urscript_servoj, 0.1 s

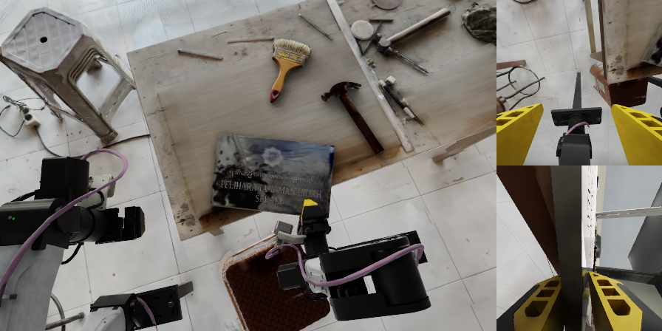R joints 90 116 26 -20 75 24, 160 -158 8, 96 -10 -24, 24 -7 97, 25. L joints -8 68 61 -80 0 -3, 185 288 165, 7 0 -100, -9 -100 0, 94. Camera 62 22 817, 28 -6 -96, -21 -98 0
servoj([1.5692, 2.0319, 0.4496, -0.3491, 1.3052, 0.4175]) # right
rq_move(187) # right
servoj([-0.1331, 1.1853, 1.0728, -1.3908, -0.0076, -0.0447]) # left
rq_move(0) # left

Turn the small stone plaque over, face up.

servoj([1.5488, 2.0141, 0.4538, -0.3517, 1.3090, 0.3943]) # right
rq_move(150) # right
